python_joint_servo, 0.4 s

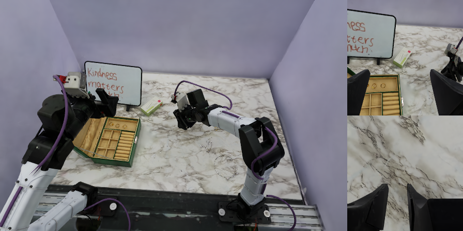R joints 31 106 70 -15 -15 -17, 374 -46 75, 39 53 -75, 79 -61 -2, 29. L joints -16 42 58 -23 -3 -14, 274 231 364, 97 -21 -14, -18 -96 23, 87. Camera -159 -5 900, 57 0 -82, 4 -100 3
right.servo_j([0.533, 1.853, 1.229, -0.259, -0.256, -0.295])
right.gripper.move(0.029)
left.servo_j([-0.271, 0.726, 1.013, -0.409, -0.044, -0.250])
left.gripper.move(0.087)

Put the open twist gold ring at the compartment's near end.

right.servo_j([0.427, 1.773, 1.157, -0.205, -0.282, -0.334])
right.gripper.move(0.030)
